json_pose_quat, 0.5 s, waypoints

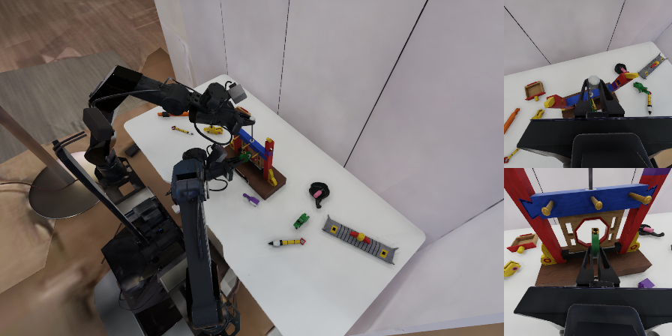R 379 0 109, 98 -15 -13, -16 -99 -3, 10. L 423 -2 282, 82 -25 -51, -29 -96 1, 18. Camera 30 -471 900, 37 43 -82, 76 -65 0
{"right": {"position": [0.379, 0.000, 0.109], "rotation": [0.040, 0.748, -0.070, 0.658], "gripper": 0.010}, "left": {"position": [0.423, -0.002, 0.282], "rotation": [0.076, 0.859, -0.128, 0.490], "gripper": 0.018}}

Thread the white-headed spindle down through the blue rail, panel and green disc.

{"right": {"position": [0.391, -0.001, 0.110], "rotation": [0.039, 0.744, -0.070, 0.663], "gripper": 0.000}, "left": {"gripper": 0.000}}
